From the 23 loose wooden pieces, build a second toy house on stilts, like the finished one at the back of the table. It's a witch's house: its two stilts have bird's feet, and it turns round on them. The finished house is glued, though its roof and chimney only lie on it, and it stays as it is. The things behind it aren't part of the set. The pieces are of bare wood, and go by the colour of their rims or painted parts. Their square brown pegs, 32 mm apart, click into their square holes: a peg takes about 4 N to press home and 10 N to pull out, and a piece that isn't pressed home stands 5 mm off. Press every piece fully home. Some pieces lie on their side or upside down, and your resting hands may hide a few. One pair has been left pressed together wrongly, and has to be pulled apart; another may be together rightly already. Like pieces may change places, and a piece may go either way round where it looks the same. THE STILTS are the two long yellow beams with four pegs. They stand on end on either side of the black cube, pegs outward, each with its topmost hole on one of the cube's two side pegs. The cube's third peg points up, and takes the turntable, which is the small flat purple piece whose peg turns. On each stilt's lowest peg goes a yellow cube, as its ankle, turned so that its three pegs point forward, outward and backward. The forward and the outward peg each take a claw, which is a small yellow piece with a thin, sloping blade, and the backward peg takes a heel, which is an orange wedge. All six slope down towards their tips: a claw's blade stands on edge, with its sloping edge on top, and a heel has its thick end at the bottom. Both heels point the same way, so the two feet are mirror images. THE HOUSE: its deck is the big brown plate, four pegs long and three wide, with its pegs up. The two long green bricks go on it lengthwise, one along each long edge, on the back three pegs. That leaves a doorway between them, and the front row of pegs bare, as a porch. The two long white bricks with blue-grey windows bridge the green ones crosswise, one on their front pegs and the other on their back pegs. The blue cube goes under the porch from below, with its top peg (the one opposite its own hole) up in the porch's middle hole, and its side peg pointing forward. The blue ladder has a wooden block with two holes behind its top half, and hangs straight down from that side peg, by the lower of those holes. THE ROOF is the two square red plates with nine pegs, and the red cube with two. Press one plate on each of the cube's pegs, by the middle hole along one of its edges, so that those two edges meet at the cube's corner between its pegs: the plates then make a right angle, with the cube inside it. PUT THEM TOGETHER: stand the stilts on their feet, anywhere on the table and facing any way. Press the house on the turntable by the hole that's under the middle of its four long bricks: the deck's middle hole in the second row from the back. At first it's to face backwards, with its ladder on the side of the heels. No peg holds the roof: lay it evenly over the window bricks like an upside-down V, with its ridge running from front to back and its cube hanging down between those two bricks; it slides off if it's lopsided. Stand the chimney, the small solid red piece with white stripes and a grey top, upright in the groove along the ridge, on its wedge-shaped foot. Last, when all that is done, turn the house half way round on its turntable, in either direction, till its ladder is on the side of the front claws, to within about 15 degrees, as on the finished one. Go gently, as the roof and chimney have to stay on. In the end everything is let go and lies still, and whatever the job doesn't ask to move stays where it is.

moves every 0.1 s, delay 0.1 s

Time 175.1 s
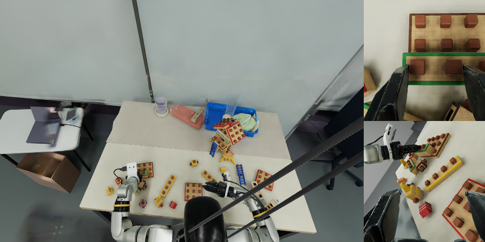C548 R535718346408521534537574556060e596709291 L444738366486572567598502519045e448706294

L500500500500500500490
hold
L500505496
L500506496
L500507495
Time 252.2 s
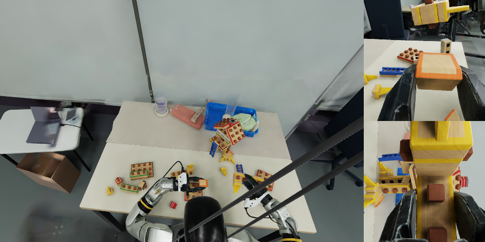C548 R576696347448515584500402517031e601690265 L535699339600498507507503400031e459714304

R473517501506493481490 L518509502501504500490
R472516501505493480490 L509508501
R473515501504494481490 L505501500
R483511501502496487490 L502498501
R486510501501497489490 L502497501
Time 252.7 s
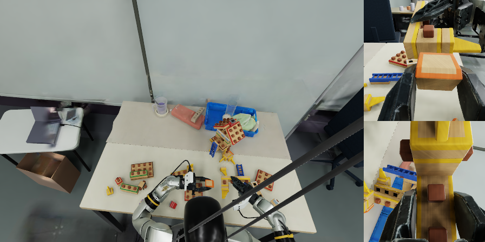C548 R564701347443523579469405505031e602693268 L540701339600498501501504400031e464715308

R487509501501497490490 L502496501
R486509501501497489490 L502496501
R490508501500498492490 L502497500
R492507501500499493490 L501498500
R494506501500500495490
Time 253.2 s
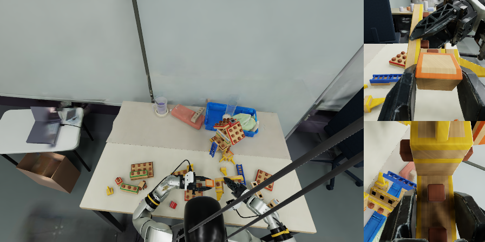C548 R558704347442530576454411500031e603692271 L541701339600497501501504400031e464715309

R494506501500499495490
R494506501499499495490
R494506501499499495490
R495505501499500496490
R498504501
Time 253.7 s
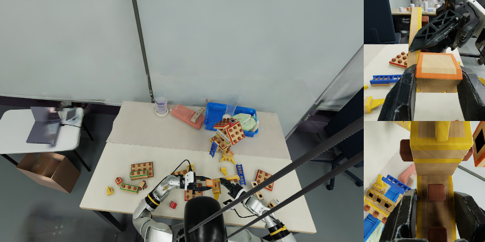C548 R554706347442534574447415497031e603691273 L541700339600497501501505400031e464715309

R501503501
R502502501
R502501501
R502501501
R502501501
R502501500
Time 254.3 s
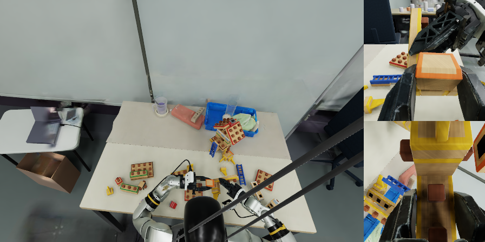C548 R554706347443535574445416497031e604691274 L541700339600497501501505400031e464715309

R501501500
hold
hold
hold
hold
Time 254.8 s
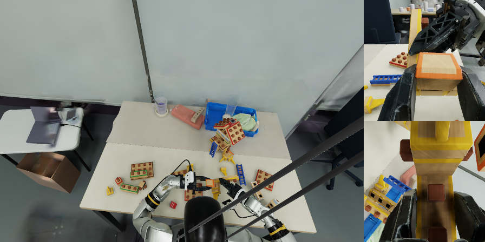C548 R554706347443535574446416498031e604691274 L541700339600497501501505400031e465715309

L502502500499499499490
L505503500498498498490
L507505499497498497490
L505505499498498498490
L502504500
L500503500
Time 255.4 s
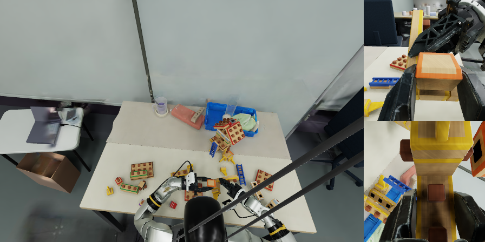C548 R554706347443535574446416498031e604691274 L543701340600494503503503400031e466717308

L500502499
L500502499
L500503499
L501502499
hold
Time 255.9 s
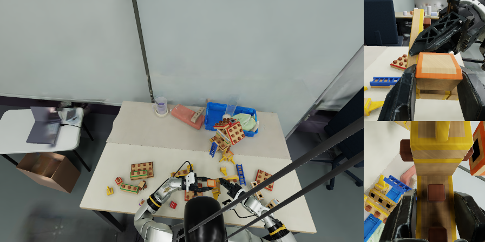C548 R554706347443535574446416498031e604691274 L543701340600494504504502400031e466717307

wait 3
R501501500
L500501500
hold
L500502500
L501502499
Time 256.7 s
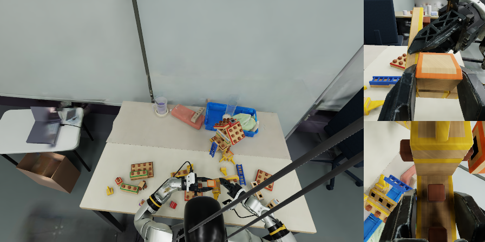C548 R554706347443535574446416498031e604691274 L543702340600494504504502400031e466717307

L502503500
L502503500
L502503500
L502503500
L502503500
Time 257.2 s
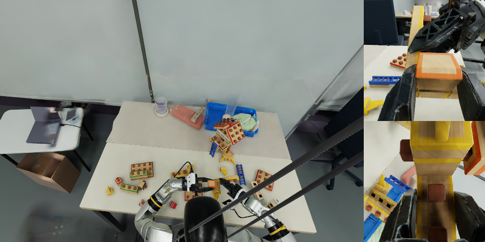C548 R554707347443535574446416498031e604691274 L544703340600494504504502400031e467718307

R499498500 L501504500
R498497500501499500490 L500505500499500501490
R497496500502499501490 L500505500
R496494500502499501490 L500506500
R497495500 L501508500
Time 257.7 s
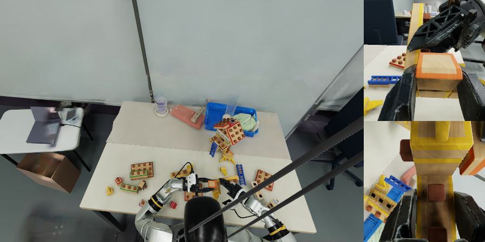C548 R554707347443535574446416498031e604691274 L544704340600494504504502400031e467718307

R497495500 L502509500
R496493500503498502490 L502510500499499501490
R494491500504498502490 L502511500
R493490500504497502490 L501511500
R493489500504497503490 L501512500497499502490
